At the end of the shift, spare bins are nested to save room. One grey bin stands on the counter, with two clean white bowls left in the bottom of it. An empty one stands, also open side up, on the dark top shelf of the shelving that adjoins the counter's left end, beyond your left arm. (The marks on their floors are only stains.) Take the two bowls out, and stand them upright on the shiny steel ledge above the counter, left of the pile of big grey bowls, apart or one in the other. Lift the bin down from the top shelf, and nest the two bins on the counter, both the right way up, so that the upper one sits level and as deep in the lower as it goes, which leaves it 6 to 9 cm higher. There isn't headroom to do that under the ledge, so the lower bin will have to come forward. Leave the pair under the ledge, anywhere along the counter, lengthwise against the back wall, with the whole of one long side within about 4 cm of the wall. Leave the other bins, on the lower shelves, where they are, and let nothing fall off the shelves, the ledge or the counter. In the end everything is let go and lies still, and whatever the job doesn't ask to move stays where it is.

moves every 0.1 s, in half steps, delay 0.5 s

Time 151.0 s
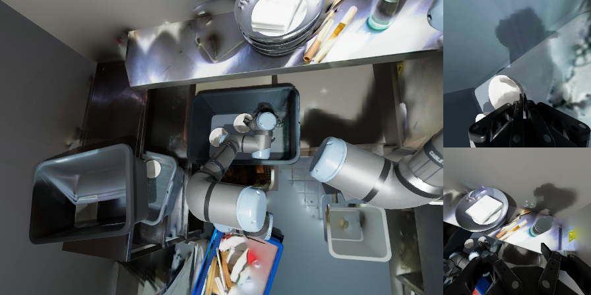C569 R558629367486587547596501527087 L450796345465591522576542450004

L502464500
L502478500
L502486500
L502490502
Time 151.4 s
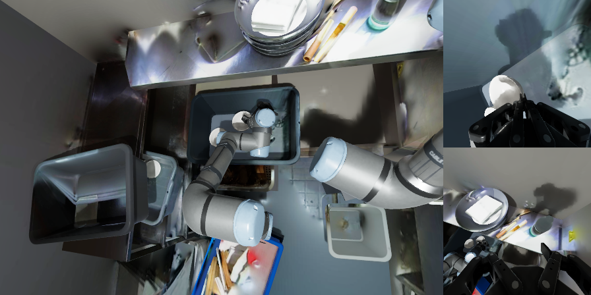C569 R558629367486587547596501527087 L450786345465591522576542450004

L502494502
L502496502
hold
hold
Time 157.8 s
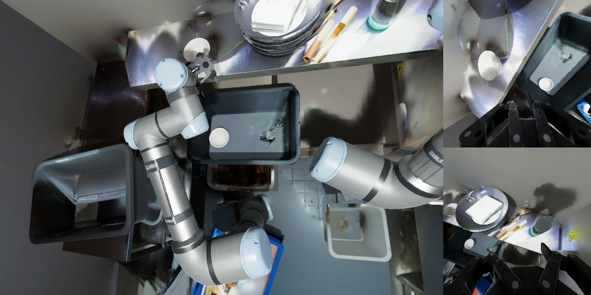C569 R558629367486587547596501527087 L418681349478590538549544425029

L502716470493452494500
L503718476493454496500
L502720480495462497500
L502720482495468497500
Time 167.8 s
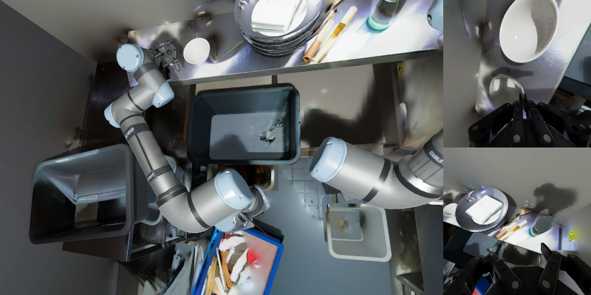C569 R558629367486587547596501527087 L381691387485587548525550417009

L486398405498500500500
L457406374494502499500
L423426344488504497500
L400444325486506497500
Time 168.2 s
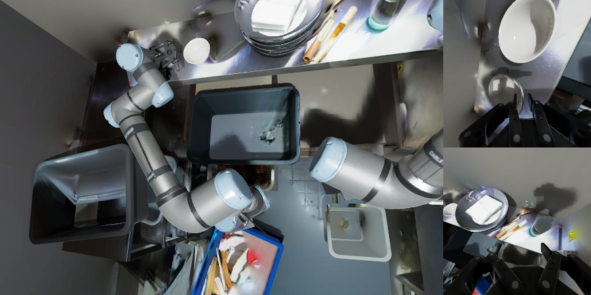C569 R558629367486587547596501527087 L382690386486587547525549416030

L385456314484508497500
L378462308484508497500
L374468305484508497500
L374470303482508496500
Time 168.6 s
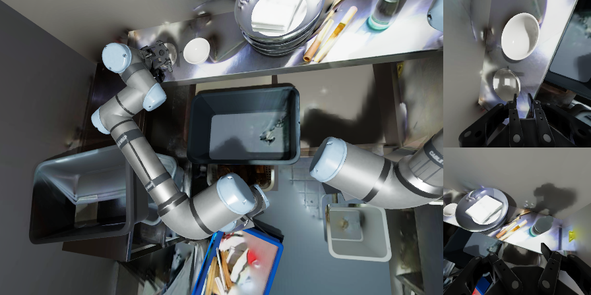C569 R558629367486587547596501527087 L380679376486588546524548416030

L375474301484508497500
L375478301484508497500
L377484300486506497500
L377488300486506497500
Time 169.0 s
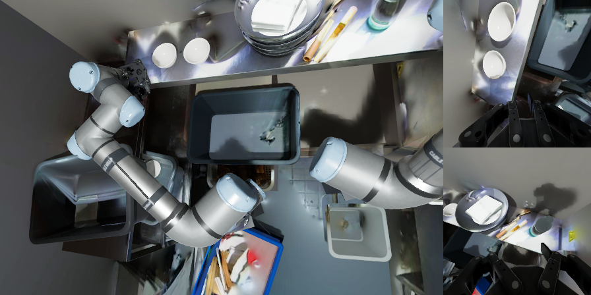C569 R558629367486587547596501527087 L364674352489591540522541412030

L380494298488506497500
L380498296488506497500
L380504296489504496500
L382508297491504496500
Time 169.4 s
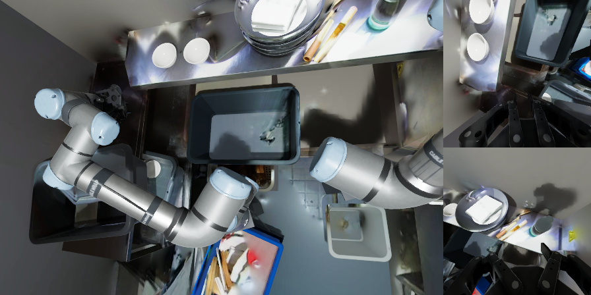C569 R558629367486587547596501527087 L351671331491594534520535408030

L382512295490504498505
L383514293490504498505
L383516291490504498507
L383516291488504497507
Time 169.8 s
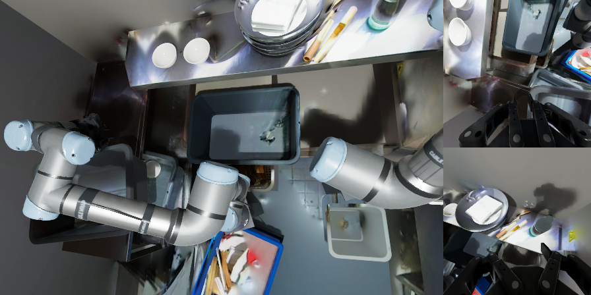C569 R558629367486587547596501527087 L334671304494596528518529406030

L383516291488504497505
L381516290488504497500
L381516290490504498500
L381516290490504498500
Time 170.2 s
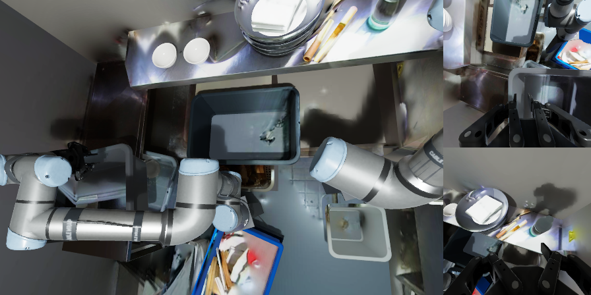C569 R558629367486587547596501527087 L321672283495597525517526405031

L385524291490504498500
L387530292490504498500
L401548305492502498500
L413564316494502499500
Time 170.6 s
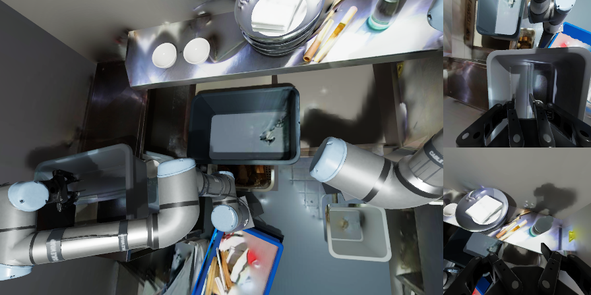C569 R558629367486587547596501527087 L307674258497598521515521403036

L434566349
L449562377
L469544418
L481530447
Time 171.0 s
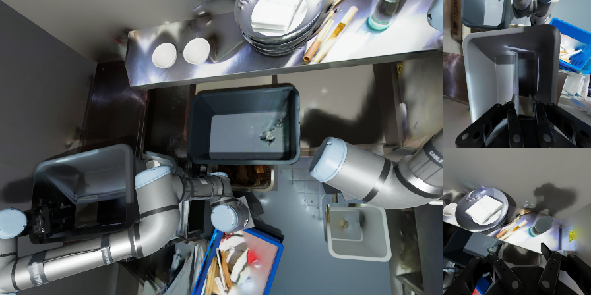C569 R558629367486587547596501527087 L292677234498598517513518402037

L490516469
L496508483
L498504491
L499502494
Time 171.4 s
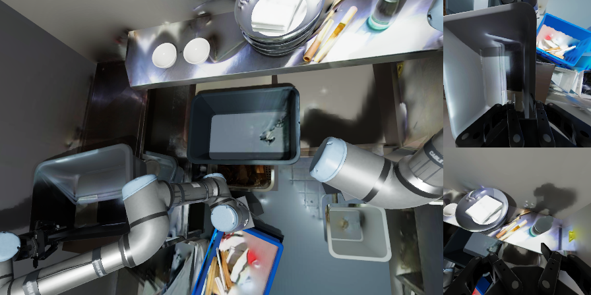C569 R558629367486587547596501527087 L283684215498599516513516402037

L501500496
hold
hold
hold
